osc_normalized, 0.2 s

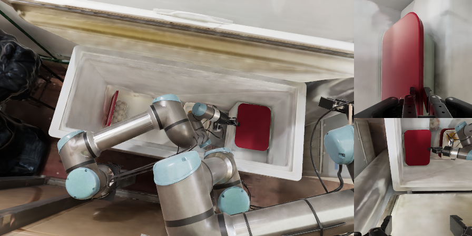R 360 -533 1048, 47 -2 -88, 6 100 0, 87. L 411 -397 339, -8 -84 -53, 2 53 -85, 17. Camera 98 -61 1748, 21 3 -98, 12 -99 0

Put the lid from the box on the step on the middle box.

[0.000, 0.000, 0.000, 0.000, 0.000, 0.000, -0.99, 0.001, 0.005, -0.002, 0.000, 0.000, 0.000, 0.32]
